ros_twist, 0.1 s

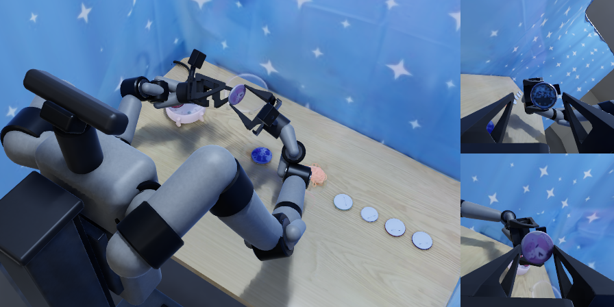R 470 13 212, 1 95 30, 85 -16 50, 56. L 480 56 207, 33 -89 32, -63 4 77, 87. Camera -330 -496 1177, 52 35 -78, 56 -83 0

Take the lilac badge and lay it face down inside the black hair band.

right_twist: {linear: {x: 0.000, y: 0.024, z: 0.003}, angular: {x: 0.23, y: -0.14, z: 0.02}}
right_gripper: {position: 0.015}
left_twist: {linear: {x: -0.006, y: -0.005, z: 0.000}, angular: {x: -0.25, y: 0.01, z: -0.10}}
left_gripper: {position: 0.088}
